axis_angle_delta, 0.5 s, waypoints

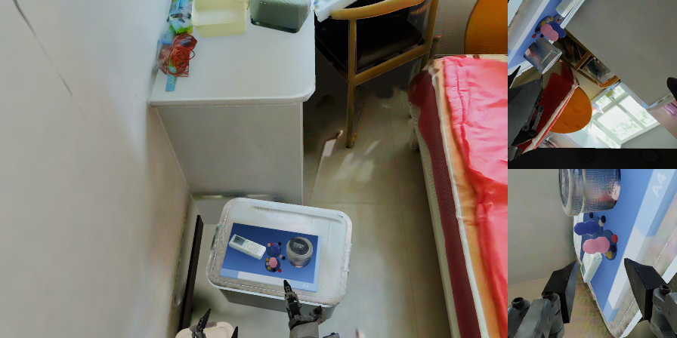R 457 59 326, 88 29 -37, -35 -12 -93, 43. L 338 225 405, 97 -22 -13, 25 64 72, 101. Camera -4 -4 1635, 56 12 -82, 7 -99 -10

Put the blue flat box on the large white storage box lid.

done
